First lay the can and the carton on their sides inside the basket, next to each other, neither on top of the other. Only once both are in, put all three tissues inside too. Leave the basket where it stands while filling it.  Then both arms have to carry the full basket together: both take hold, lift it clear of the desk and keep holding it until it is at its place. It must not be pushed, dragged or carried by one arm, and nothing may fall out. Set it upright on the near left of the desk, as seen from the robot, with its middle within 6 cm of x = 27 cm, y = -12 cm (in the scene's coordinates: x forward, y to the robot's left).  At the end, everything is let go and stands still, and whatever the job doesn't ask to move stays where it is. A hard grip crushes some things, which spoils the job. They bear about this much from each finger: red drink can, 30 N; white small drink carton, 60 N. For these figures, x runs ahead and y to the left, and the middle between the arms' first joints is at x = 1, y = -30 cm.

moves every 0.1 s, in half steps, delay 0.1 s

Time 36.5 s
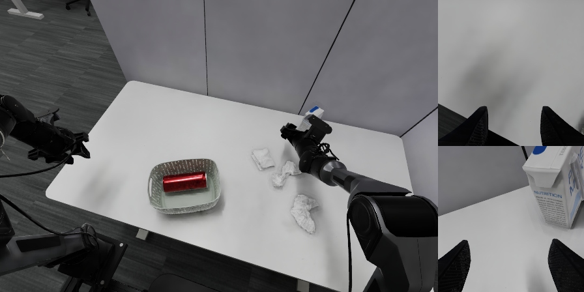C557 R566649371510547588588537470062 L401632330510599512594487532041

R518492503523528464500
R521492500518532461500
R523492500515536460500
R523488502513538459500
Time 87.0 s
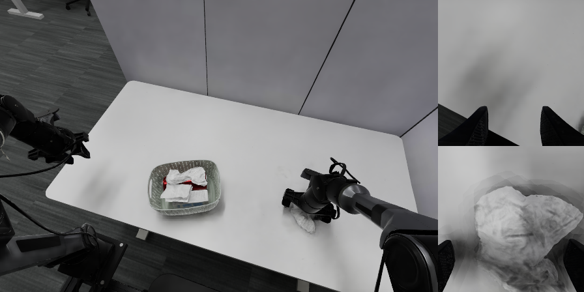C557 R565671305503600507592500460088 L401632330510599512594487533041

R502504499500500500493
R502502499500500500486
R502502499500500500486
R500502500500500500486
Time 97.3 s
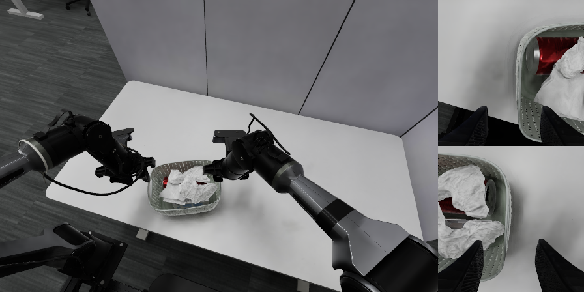C557 R503636320478595523597519517041 L446636314513599499598488514041

R502506501499506504500 L506500505
R500506500 L502500508
R498506501 L502500508
R498506499 L502500508
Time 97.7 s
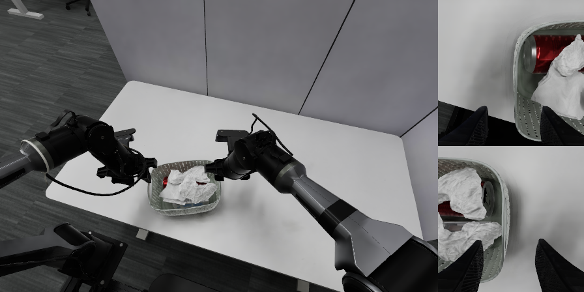C557 R503636320477595523597520514041 L447636314512599499598488514041

R498506499 L502500506
R498504499
hold
hold
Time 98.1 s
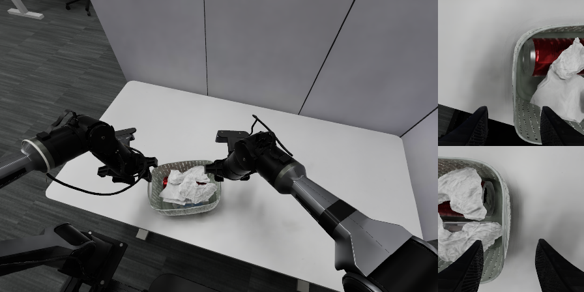C557 R503637320477594523597521514041 L447636315512599500598488514041

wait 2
R496508501500500500492 L501508498499500498492
R494516502502500499492 L503516495499500498492
R489530505502498499495 L504532493499500498495
R487542506 L505544488
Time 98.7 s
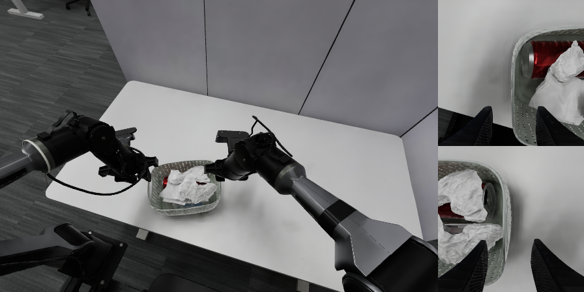C557 R503638320476594524597521513033 L447637315513599501598487514034

R488536503 L505536490
R490538503 L506534492
R491536505 L504532493
R491538505 L504532493
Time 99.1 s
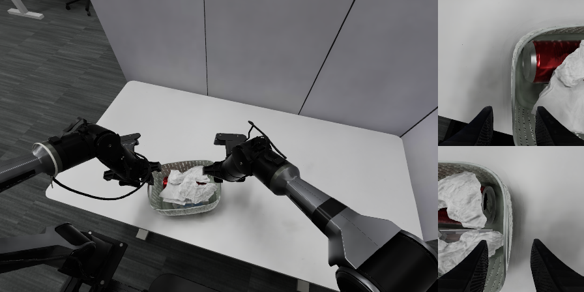C557 R502642321476594525597522513033 L448642315512599502598487513033

R492530502 L504524491
R494528500 L504520491
R494526500 L502520491
R492528500 L502522491
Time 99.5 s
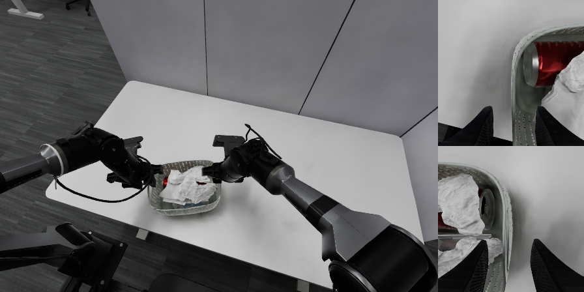C557 R501645322476594525597521513033 L449646315512599502598487513033

R492530500 L502522491
R492530500 L504522491
R494524500 L502518491
R496518499497498497467 L502512491498498499468
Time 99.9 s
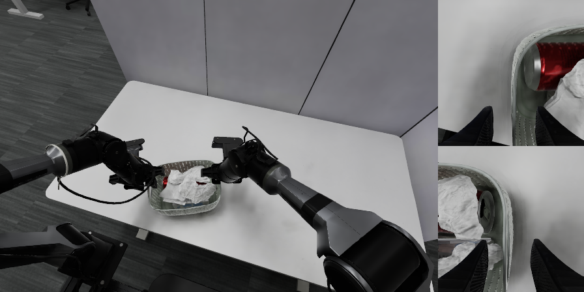C557 R500647323476594525597521513033 L449648315512599502598487513033

R497514497498498499467 L500508492498498499468
R497512497498498499481 L499506490496498499482
R499512498 L497506490
R501512498 L497506490
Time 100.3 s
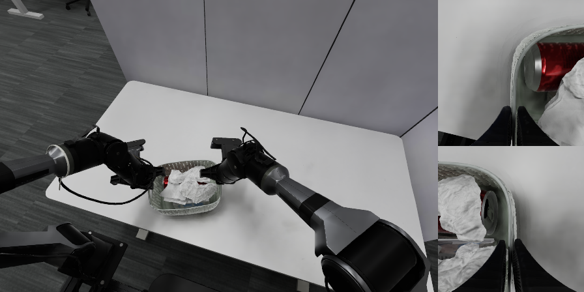C557 R499648323475594525597522514004 L449649315513599502598487513004

R502512499 L497506490
R502512499 L497504490
R501510498 L497504490
R501510498 L498504492
R501510498 L500504492
R501508498 L498504494
R501508498 L498504494
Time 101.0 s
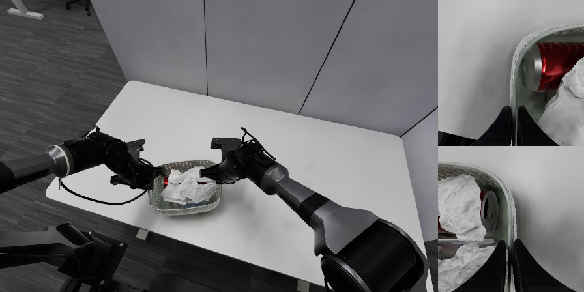C557 R499648323475594525597522514004 L449649315513599502598487513004

R501508498 L499502496
R501508498 L499502496
R501506498 L499502496
R501506498 L499502496
R501506498 L499502496
R501508498 L499502496
R501506498 L499502496
R501506498 L499502496
R501506498 L499502496
R499494498 L499492498
R500482500 L500480500
R500458500 L499456498
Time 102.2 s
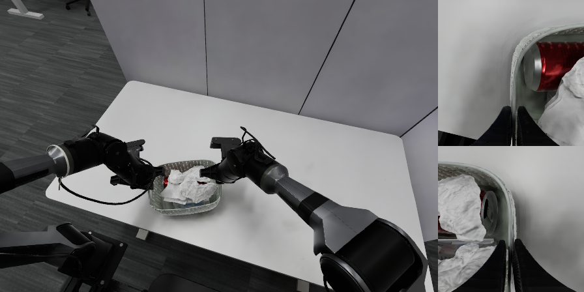C557 R499648323475594525597521515004 L449649315513599502598486514004

R501436498 L499434498
R493414506 L495414510
R490398517505504503497 L491404526508502498497
R472406539507506504497 L473416550513504496497
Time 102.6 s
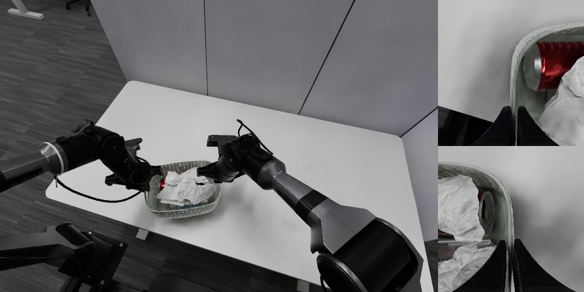C557 R498644322477595519597520516004 L448643312511599495598489517004

R453422553509506504497 L453434566514504498497
R461444545507506504497 L462456555514504498497
R460464543507506504497 L460476557512506499497
R460480547506506505497 L457490560512506499497
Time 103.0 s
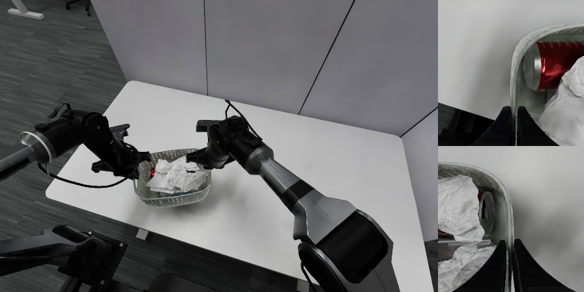C557 R491637328477595520597519517004 L441636318512599496598489517004

R468478539506506505497 L468490553512506499497
R482494530507506504497 L481504543512506499497
R495504520507508504497 L494516535512506499497
R499506519507506504497 L497518532514506498497
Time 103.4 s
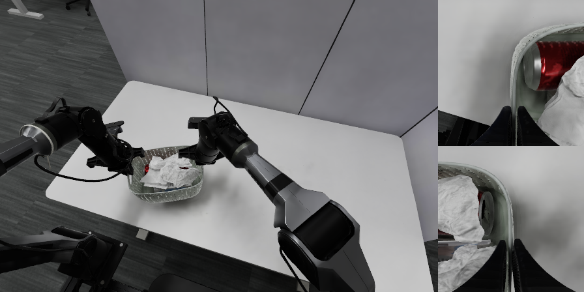C557 R486641332477595519597520517004 L436640322512599495598489517004

R501506516510506505497 L500518527512506499497
R503502516510506505497 L502512527512506499497
R503498516510506505497 L503508524512506499497
R503492516508506506497 L503504526514504498497
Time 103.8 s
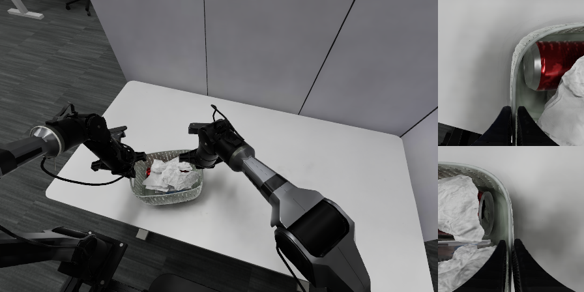C557 R485647332477595520597520516004 L436646323512599495598489517004

R503488516507506504497 L503500526514504498497
R504490515507506504497 L503500524512504499497
R504496513507506504497 L502504522510504499497
R503500512506506505497 L502508520508506500497
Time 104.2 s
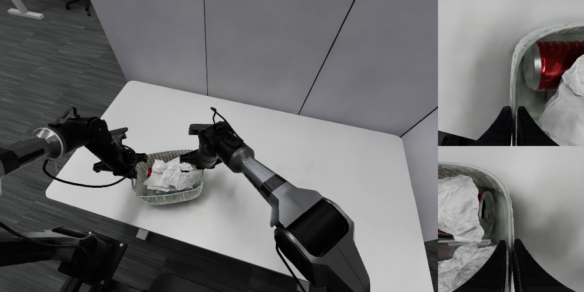C557 R485648333478595521597519517004 L436648323512599497598488517004

R503500510504506505497 L501506518508504500497
R502498508504506505497 L500502515506504500497
R504498505501506504497 L501500512506504500497
R503498503501506504497 L501500512504504501497
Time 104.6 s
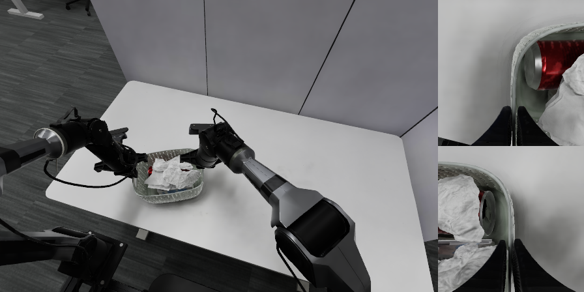C557 R485648334477595523597519517004 L436649324513599499598488516004

R503498503501506504497 L501500512504504501497
R503498503499506504497 L501500512504504501497
R503498503499506504497 L501498512504504501497
R502498501499506502497 L501498510
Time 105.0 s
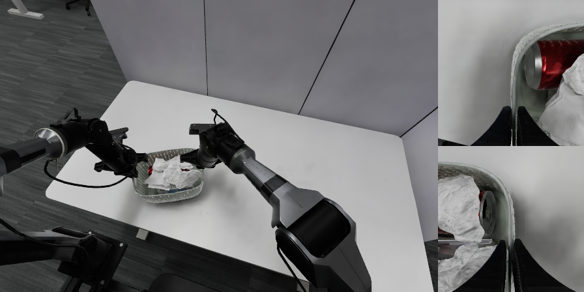C557 R485648334477594524597519517004 L436649325513599499598487516004

R502498501499506502497 L501498510
L500498508
L500498508
L500498506
L500498506
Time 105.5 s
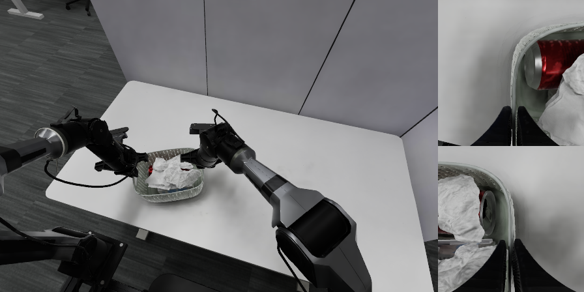C557 R485648335477594524597520517004 L436649325513599500598487516004

L499498504
hold
hold
hold
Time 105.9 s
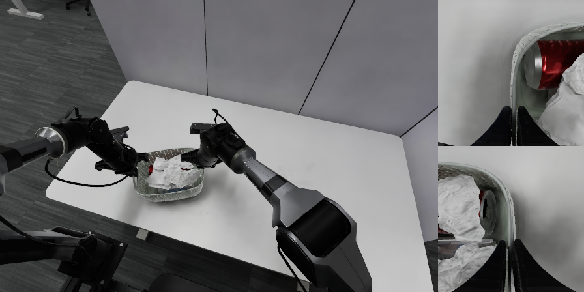C557 R485648335477594524597520516004 L436649325513599500598487515004

R502498499500502500527 L501498502502500499528
R500498500500502500527 L500498500502500499528
R500496500502496499519 L500498500500500500519
R492488502506490498500
R492484502508488498500
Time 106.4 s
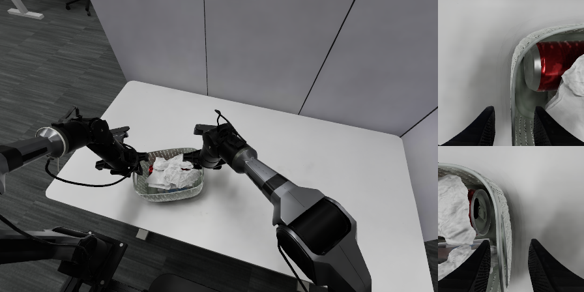C557 R487650334477595522597521509029 L436649326513599501598487514030

R495486504506492498500
R492486502504494501500
R496478501 L499490498
R501474498 L498484499
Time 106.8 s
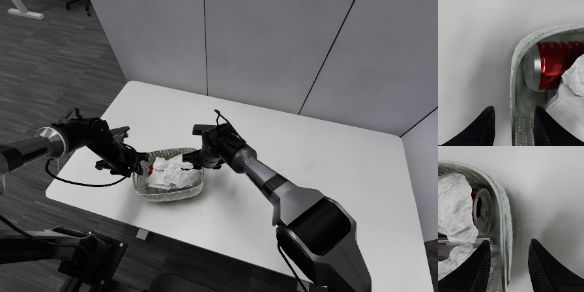C557 R486650334477595523597521513029 L436649326513599500598487514030

R508454491 L496464499
R513440486 L492446502
R524428483 L485430500504498499500
R534424482 L479424498506498500500
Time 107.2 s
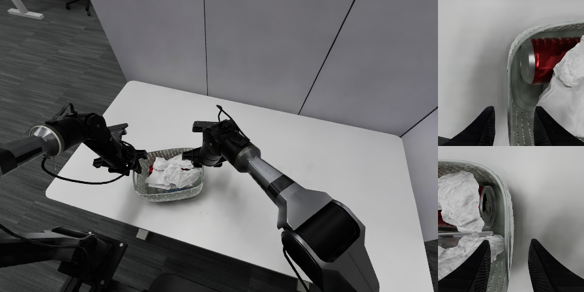C557 R487643333476594523597521514029 L436644326514599500598486513030

R556424479 L468420491514498498500
R578428475 L458418485522500498500
R563456482 L468442489518500499500
R536482487 L481468493510502499500
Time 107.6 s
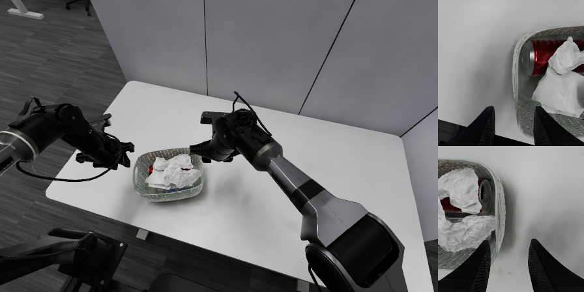C557 R495630330476594525597521515029 L431632324515599508598484514030

R514500492 L494488500
R504506493 L496492501
R504506493 L499492502
R503502495 L499494502
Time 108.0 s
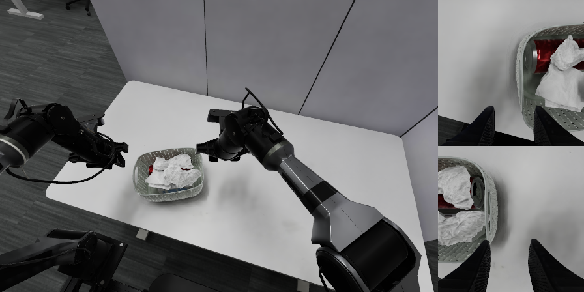C557 R498629330476594524597521514029 L430630323515598510598484513030

L499494502
L499496502
hold
hold
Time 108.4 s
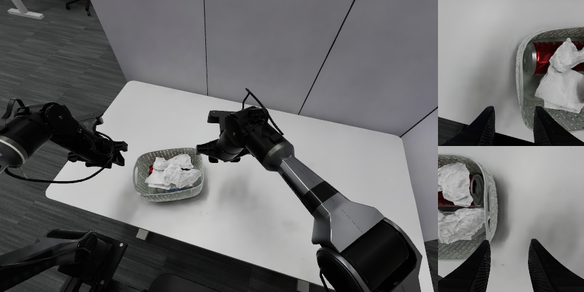C557 R498629329476594524597521514029 L430629324516598511598483513030

hold
hold
hold
hold
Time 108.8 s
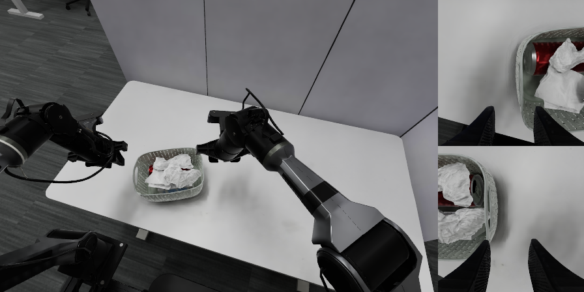C557 R498629329476594524597521514029 L430629324516598511598483513030

hold
hold
hold
hold
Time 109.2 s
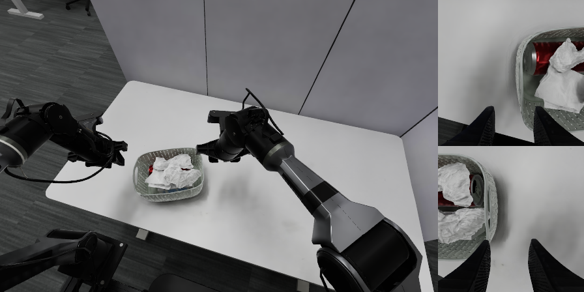C557 R498629329476594524597521514029 L430629324516598511598483513030

hold
hold
hold
hold
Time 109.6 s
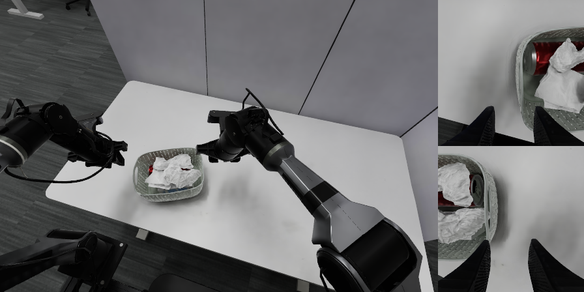C557 R498629329476594524597521514029 L430629324516598511598483513030

done
